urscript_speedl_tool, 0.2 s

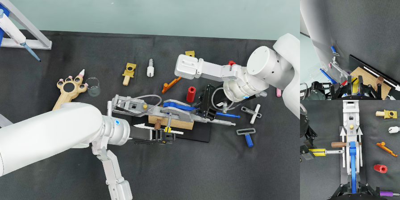R 117 840 395, -48 87 8, 18 1 98, 9. L 35 845 315, 71 69 13, -70 70 14, 14. Camera 955, 0 89 45, 100 0 0

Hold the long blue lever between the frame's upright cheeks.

speedl(in_tool([0.000, 0.000, 0.000, 0.00, 0.00, 0.00]), a=5) # right
rq_move(255) # right
speedl(in_tool([-0.012, 0.000, 0.007, 0.00, 0.00, 0.00]), a=5) # left
rq_move(255) # left
